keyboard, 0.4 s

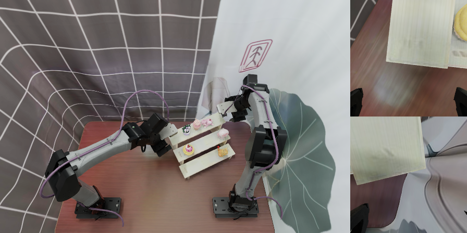R 261 807 535, -29 93 23, -27 -31 91, 81. L -64 808 381, 33 88 33, 52 12 -84, 90. Camera 994, -1 85 53, 100 1 0

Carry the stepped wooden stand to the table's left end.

-
